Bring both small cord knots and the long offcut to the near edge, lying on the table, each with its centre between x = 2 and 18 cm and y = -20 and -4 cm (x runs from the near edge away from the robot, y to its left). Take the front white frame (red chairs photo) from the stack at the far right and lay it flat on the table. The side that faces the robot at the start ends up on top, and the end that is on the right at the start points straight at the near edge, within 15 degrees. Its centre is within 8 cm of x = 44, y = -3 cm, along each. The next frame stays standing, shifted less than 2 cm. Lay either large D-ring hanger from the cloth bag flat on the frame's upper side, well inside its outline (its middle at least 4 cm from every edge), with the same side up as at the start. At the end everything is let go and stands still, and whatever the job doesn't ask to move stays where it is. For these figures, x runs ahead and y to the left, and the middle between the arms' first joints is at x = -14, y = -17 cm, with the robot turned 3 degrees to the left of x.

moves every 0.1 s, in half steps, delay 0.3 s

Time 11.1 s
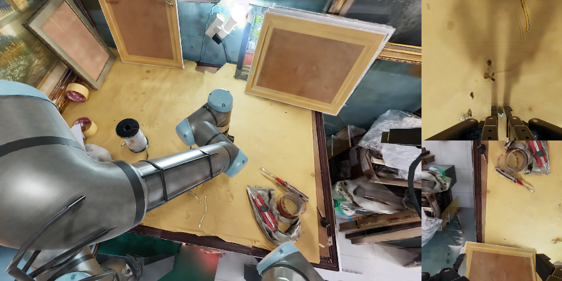C562 R601591296505588548401499512088 L510695341500600500401500515011

L501472496
L499446492
L500438441
L500438393
L498456342
L497474308
L495486290
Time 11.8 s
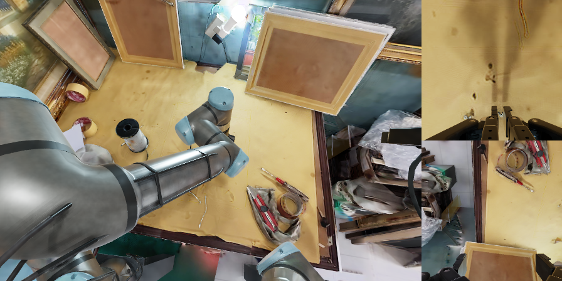C562 R601591296505588548401499512088 L510689338500600500401500515011

L494492279
L494496279
L492498279
L494510312
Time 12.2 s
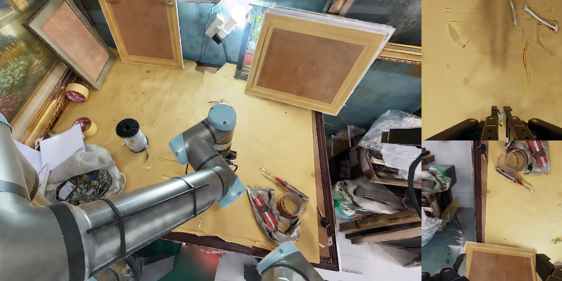C562 R601591296505588548401499512088 L510686314499600500401500515011

L494522342
L494542392
L497558433
L497548463
